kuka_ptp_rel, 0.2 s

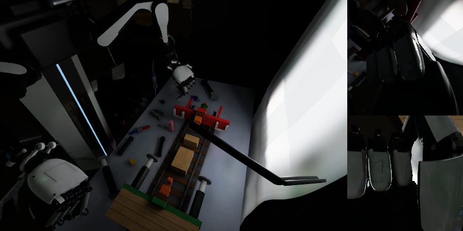R joints -32 -2 23 74 27 -150, 355 -359 231, 20 0 -98, -97 -13 -20, 0, tips 39 80 63, 39 56 67, 23 74 8, 39 72 -5, 53 72 -17. L joints 105 -43 57 -12 -91 64, 326 361 88, 4 -40 -92, 86 -45 23, 16, tips 32 -94 69, 31 -51 72, 20 -74 9, 32 -73 -5, 47 -73 -20. Camera 619 -317 679, -32 60 -73, 88 47 0

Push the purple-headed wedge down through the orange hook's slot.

L: PTP_REL {A1 -0.68, A2 3.86, A3 -2.32, A4 1.83, A5 -1.78, A6 5.86}
L: GRIP(0.0)
